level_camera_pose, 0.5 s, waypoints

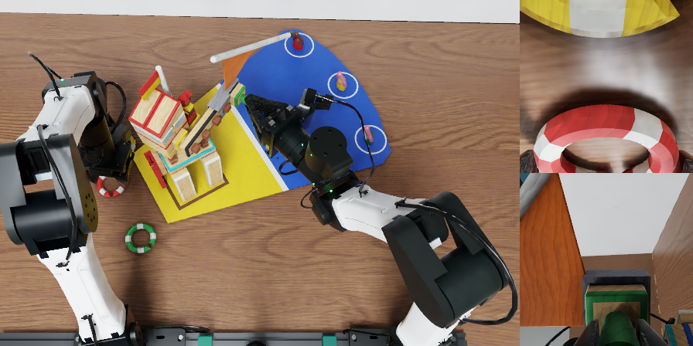R 6 697 400, -68 1 73, 0 100 -1, 18. L -286 874 314, -3 96 -26, 99 0 -12, 60. Camera 893, 3 93 36, 100 -3 0
R502674350432501573500600499018 L429719328497596474599500488060

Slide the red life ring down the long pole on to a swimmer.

R502674350432501573500600499016 L428696339496600498599504488020
